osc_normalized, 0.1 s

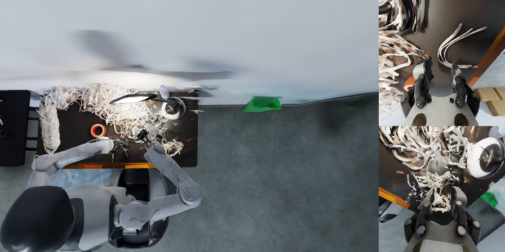R 384 -287 150, 41 12 -91, 68 -70 21, 40. L 334 20 43, 0 0 -100, -100 1 0, 45. Camera 320 -509 1501, 10 0 -99, -2 -100 0

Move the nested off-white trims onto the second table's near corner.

[0.000, 0.000, 0.000, 0.000, 0.000, 0.000, 0.33, 0.003, 0.002, -0.012, 0.000, -0.002, 0.035, 0.26]
